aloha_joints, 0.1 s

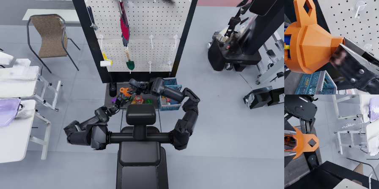R joints -63 -29 67 -111 -63 55 1, 443 96 343, 27 70 -66, 95 -29 8, 29. L joints -13 57 -54 -111 30 -5 18, 456 127 246, 84 -51 -19, -54 -80 -26, 62. Camera -184 -17 1480, 46 1 -89, 0 -100 0
[-0.225, 0.989, -0.943, -1.942, 0.524, -0.079, 0.315, 0.58, -1.091, -0.509, 1.161, -1.939, -1.097, 0.956, 0.019, 0.27]

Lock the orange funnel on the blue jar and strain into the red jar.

[-0.225, 0.989, -0.943, -1.942, 0.524, -0.080, 0.314, 0.20, -1.000, -0.469, 1.061, -1.958, -1.251, 1.026, -0.248, 0.00]
